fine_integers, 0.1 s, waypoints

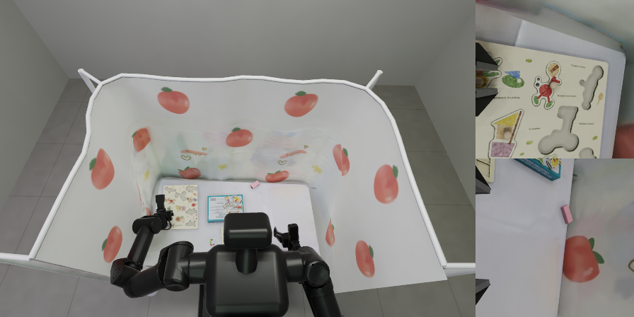R 251 -229 146, 80 12 -59, 14 -99 -1, 86. L 372 437 36, 47 7 -88, 14 -99 0, 20. Camera -112 40 1499, 51 -2 -86, -1 -100 1
25058,-22921,14615,-27286,-1846,-13829,8582,37151,43673,3634,-29985,-2137,-7663,1965

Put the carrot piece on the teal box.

25086,-22978,14605,-27301,-1753,-13813,8590,37193,43561,2691,-30038,-1944,-7696,2030
